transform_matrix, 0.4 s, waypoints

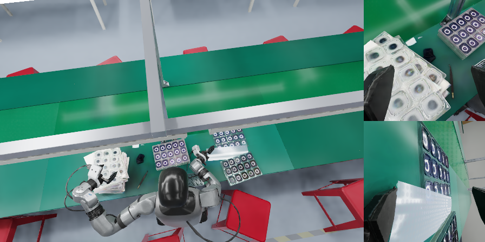R 325 -208 46, 71 -63 -32, 2 -44 90, 80. L 162 348 283, 72 -40 -57, -47 -88 3, 80. Camera -83 -34 1235, 47 0 -88, -4 -100 -2
right matrix: 0.709 0.016 0.705 0.325 0.637 -0.442 -0.631 -0.208 0.302 0.897 -0.323 0.046; gripper: 0.080
left matrix: 0.518 -0.467 0.716 0.162 -0.246 -0.884 -0.399 0.348 0.819 0.030 -0.572 0.283; gripper: 0.080

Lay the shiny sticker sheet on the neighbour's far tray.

right matrix: 0.715 0.025 0.698 0.322 0.657 -0.365 -0.660 -0.211 0.238 0.931 -0.278 0.046
left matrix: 0.517 -0.468 0.717 0.162 -0.246 -0.883 -0.399 0.348 0.820 0.030 -0.572 0.284
